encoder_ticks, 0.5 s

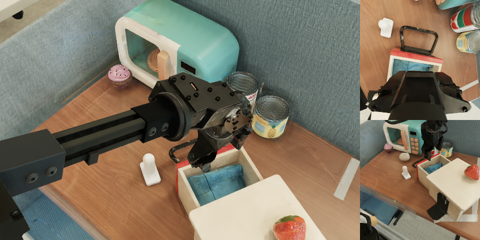R joints -8 3 18 13 56 -94, 334 -24 130, 22 11 -97, 95 -24 19, 47. Camera 60 -192 600, 47 41 -78, 66 -75 0
1955,2087,2248,2201,2682,980,47

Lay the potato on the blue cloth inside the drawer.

2281,2224,2180,1999,2573,1010,48
